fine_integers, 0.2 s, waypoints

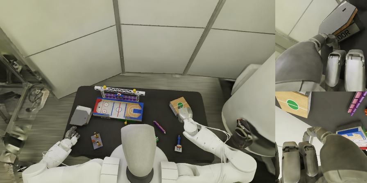R 465 -284 214, 50 -5 -87, -86 9 -50, 0, tips -41 -88 188, -40 -91 189, -28 -73 99, -8 -77 94, 10 -84 84. L 349 515 62, 96 -27 0, 0 0 -100, 0, tips -40 90 185, -42 95 185, -28 77 99, -7 79 94, 11 85 83. Camera -85 15 1320, 54 2 -84, 7 -100 2
46474,-28370,21385,-18318,20343,-5405,0,-4109,-8835,18803,-3993,-9061,18881,-2829,-7323,9929,-822,-7704,9416,1020,-8450,8411,34902,51479,6235,-10672,14087,-14126,0,-4039,9014,18505,-4239,9537,18491,-2817,7666,9911,-738,7903,9403,1115,8542,8342

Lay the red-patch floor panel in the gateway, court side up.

46538,-28349,21427,-18308,20328,-5445,0,-4122,-8806,18827,-3980,-9025,18856,-2829,-7323,9929,-826,-7711,9409,1019,-8450,8411,35057,51528,6320,-10664,14082,-14130,2900,-4885,7580,19338,-4690,10807,19133,-2820,7671,9905,-746,7917,9387,1115,8542,8342
